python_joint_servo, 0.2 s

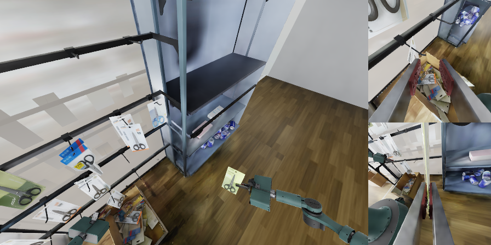R joints 120 -55 46 70 -52 33 -99, 516 -288 667, 41 78 -46, 82 -54 -20, 2. L joints -70 -81 98 -91 -22 -1 18, 415 454 503, 73 -14 -67, -17 -99 2, 25. Base. Camera 303 0 1383, 68 0 -73, 0 -100 0
right.servo_j([2.090, -0.959, 0.807, 1.219, -0.900, 0.583, -1.729])
right.gripper.move(0.002)
left.servo_j([-1.216, -1.407, 1.714, -1.588, -0.385, -0.021, 0.319])
left.gripper.move(0.025)
base.move(0.000, 0.000, 0.000)

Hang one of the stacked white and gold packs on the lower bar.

right.gripper.move(0.000)
left.servo_j([-1.136, -1.465, 1.679, -1.756, -0.320, 0.025, 0.282])
left.gripper.move(0.026)
